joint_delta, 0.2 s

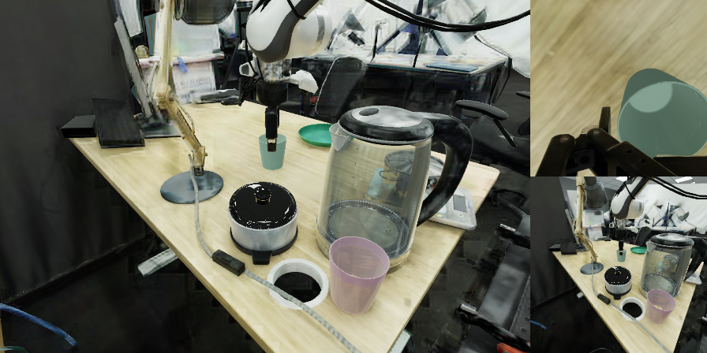R joints 11 40 -6 -90 6 129 -43, 698 66 63, 0 0 -100, -71 70 0, 88. Camera 204 530 349, 65 -58 -49, -67 -74 -2

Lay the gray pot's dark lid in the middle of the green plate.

R502473499500497474501501
